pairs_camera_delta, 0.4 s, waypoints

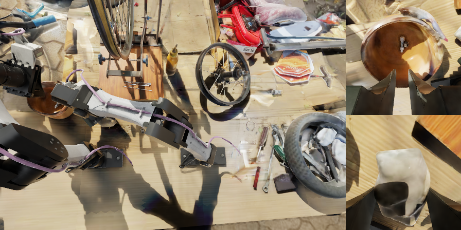R -296 1 682, -30 1 95, 77 -59 25, 70. L -457 -78 549, -3 -6 100, 96 26 5, 18. Camera 712, 12 -26 -96

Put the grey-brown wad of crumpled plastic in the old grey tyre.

R: position x=+1 y=-2 z=-7 rotation rx=+0.5 ry=-0.9 rz=+0.0 grip=-14 | L: position x=+0 y=+0 z=+0 grip=-1
